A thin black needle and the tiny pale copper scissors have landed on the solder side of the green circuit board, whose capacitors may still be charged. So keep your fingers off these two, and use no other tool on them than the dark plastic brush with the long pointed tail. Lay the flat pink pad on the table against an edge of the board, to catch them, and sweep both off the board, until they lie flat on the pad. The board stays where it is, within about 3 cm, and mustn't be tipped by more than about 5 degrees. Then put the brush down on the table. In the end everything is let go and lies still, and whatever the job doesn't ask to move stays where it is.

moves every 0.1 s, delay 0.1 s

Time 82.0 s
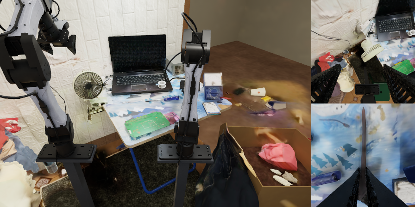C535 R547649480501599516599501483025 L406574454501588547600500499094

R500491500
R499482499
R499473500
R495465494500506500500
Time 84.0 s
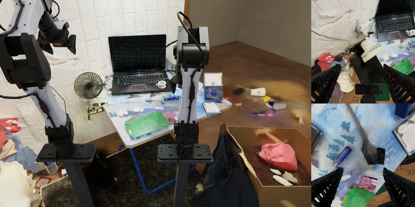C535 R535636465504600507576502435093 L406574454501588547600500499094

R498490487498503499500
R499490487
R500490488
R499490488
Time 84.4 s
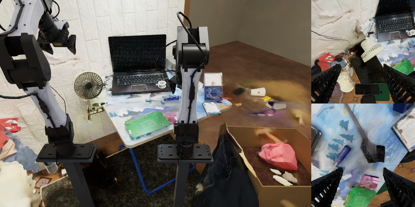C535 R535636464504600507573502432093 L406574454501588547600500499094

R499490488
R499490488
R499490488
R499490488
R500492490
R500495493
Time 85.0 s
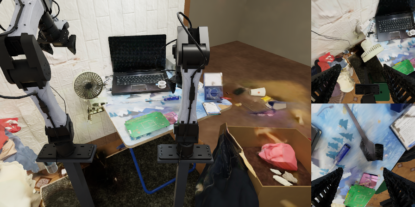C535 R535634463505600507573501432093 L406574454501588547600500499094

R500499496
R500501497
hold
hold
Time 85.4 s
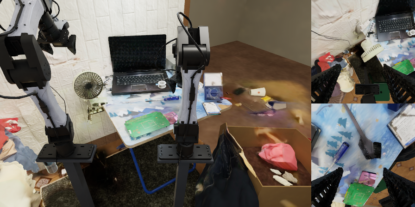C535 R535633462505600506573500432093 L406574454501588547600500499094

hold
R496502492500502500500
R492504486500505499500
R486505475501510499500
R482505472503515498500
R485504477505515498500
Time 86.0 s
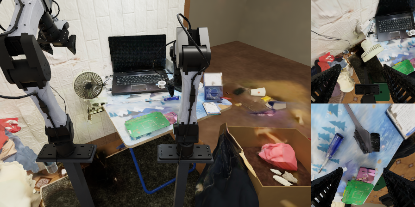C535 R531635454507600502570497429093 L406574454501588547600500499094

R485505480506517498500
R486506483507518498500
R486506484506517498500
R490504493506514499500
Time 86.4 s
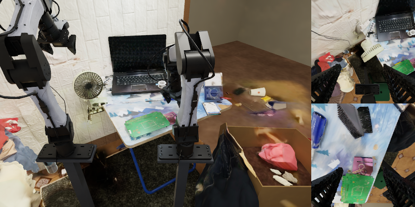C535 R526636442510600502561495421093 L406574454501588547600500499094

R494506499506512499500
R495509501506510499500
R495511500505508500500
R495509503506507500500
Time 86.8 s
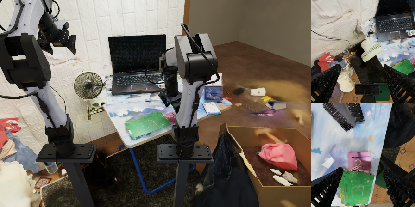C535 R523639437512599502552495415093 L406574454501588547600500499094

R495507506506506500500
R496504508506504500500
R497505510505503501500
R498507510505502501500
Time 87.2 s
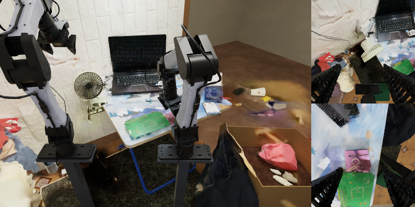C535 R522641436513599502548496413093 L406574454501588547600500499094

R499509510504501501500
R499509510504501501500
R498506510504500500500
R498505510503500500500
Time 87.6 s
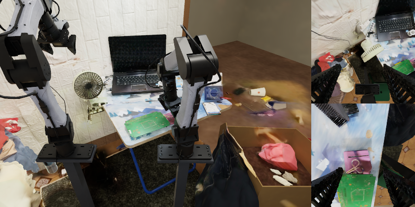C535 R522642436512599503548497412093 L406574454501588547600500499094

R499504509
R499504509
R499504509
R499504508
R499504508
R499504508
R499504508
R499504508
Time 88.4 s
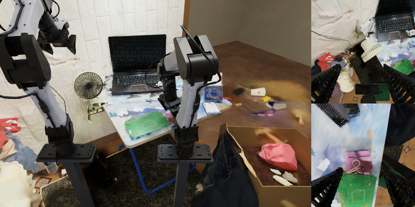C535 R522643436512599504548498412093 L406574454501588547600500499094

R499504507
R500503505
R500501503
R500500502
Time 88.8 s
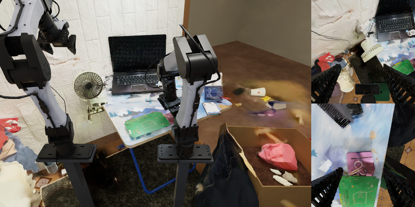C535 R522644438512599506548499412093 L406574454501588547600500499094

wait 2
R499503502500500501500
R498506502499500502500
R497508503499500503500
R497509502498500504500
R496510501499500504500
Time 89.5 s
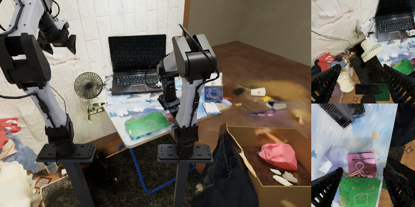C535 R522645439512599506548499412093 L406574454501588547600500499094

R496511499499500504500
R497510498499500503500
R497510498499500503500
R496511499499500503500
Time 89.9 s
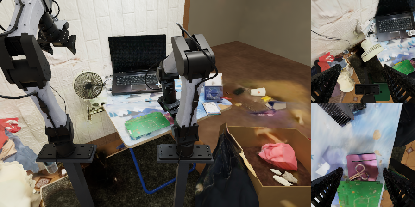C535 R522647439512599506548499412093 L406574454501588547600500499094

R496511499499500503500
R497511499499500503500
R497510499499500504500
R500500500500500500500
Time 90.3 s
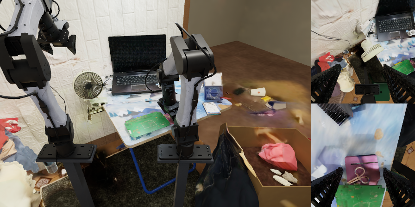C535 R522650439512599505548499412093 L406574454501588547600500499094

R500500500
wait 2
R502499499
R501499499
R501499499499500500495
R501499499499500500495
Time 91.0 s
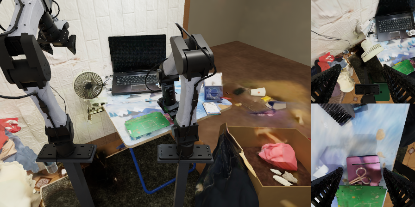C535 R521650440512599507548500412092 L406574454501588547600500499094

R501499499499501500494
R501499499499500500494
R501499499499500500494
R501499499499500500494
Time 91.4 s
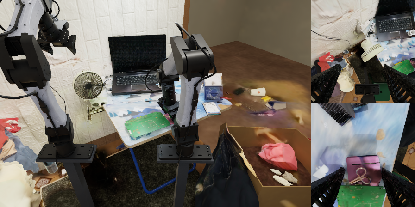C535 R521650440512599507548500412084 L406574454501588547600500499094

R500498499499500500494
R500499499499500500494
R500499499499500500494
R501499499499500500494
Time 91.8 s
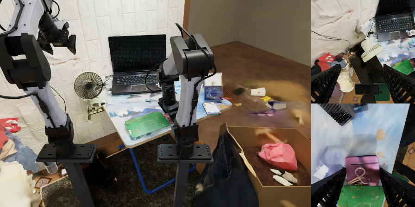C535 R521650440512599507548500412076 L406574454501588547600500499094

R501499499499500500494
R500499499499500500494
R500499499499500500494
R500499499499500500494
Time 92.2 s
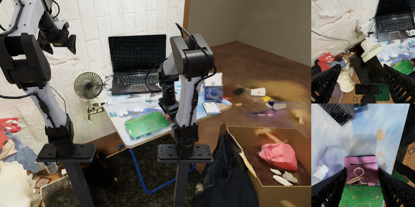C535 R521650440512599507548500412070 L406574454501588547600500499094

R501499499499500500495
R501499499499500500507
R502499500
R504499500
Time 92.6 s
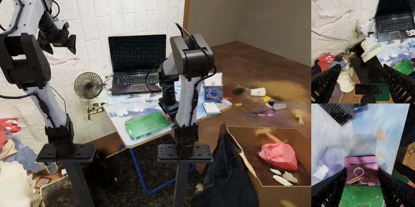C535 R521650440512599507548500412070 L406574454501588547600500499094

R505499502
R507499503
R506499502
R504499502
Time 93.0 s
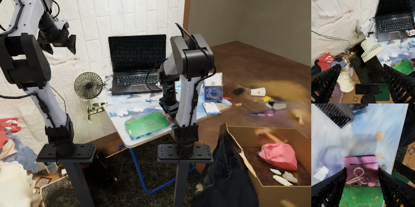C535 R522650440512599506547500412070 L406574454501588547600500499094

R503499502
R503499502
R502499502
R502499501
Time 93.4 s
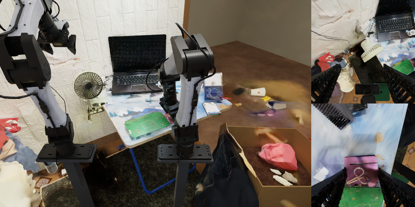C535 R523650440512599506547500412070 L406574454501588547600500499094

R502499501
R502499501
R502499501
R502499501
R502499501
R501499501
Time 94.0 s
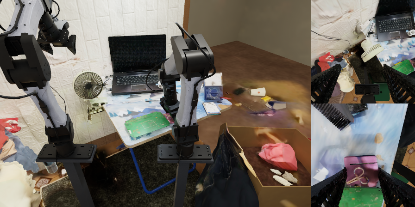C535 R523650440512599506547500412070 L406574454501588547600500499094

hold
hold
hold
R499499500500500500524
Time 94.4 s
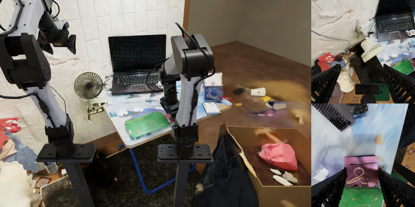C535 R523650440512599506548500412070 L406574454501588547600500499094

R499499500500500500524
R500499500500500500515
hold
hold
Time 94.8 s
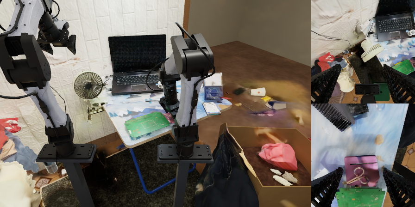C535 R523650440512599506548500412093 L406574454501588547600500499094

hold
R500492500
R500485499
R500470500
R500458499
R500446498
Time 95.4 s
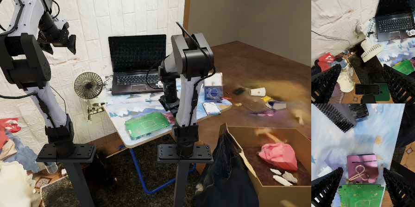C535 R523646441512599505548499412093 L406574454501588547600500499094

R501442494
R503460489
R504479486497500499500
R504494485496500499500
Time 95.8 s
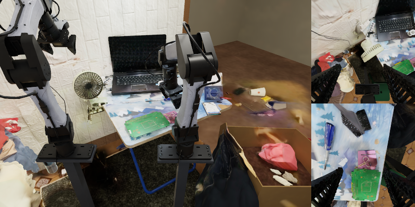C535 R522631444511599509548502412093 L406574454501588547600500499094

R503496490
R502496494
R501496496
R501496497
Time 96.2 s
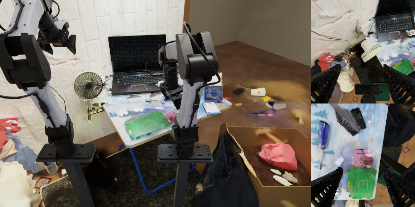C535 R523631441512599505548499412093 L406574454501588547600500499094

R500496497
R501496497
R501496497
R500496498
R500496498
R500496497
R501496497
R501496497
R500496498
R500496498
R501496497
R501496498
R500496498
R500496497
R500496498
R500496498
R500496497
R501496497
R500496498
R500496498
R500496497
R500496498
R500496498
R500496498
R500496498
R500496498
R500496498
R500496498
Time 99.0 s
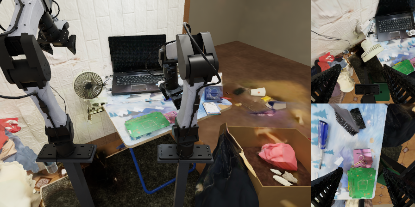C535 R523630441512599505548499412093 L406574454501588547600500499094

done
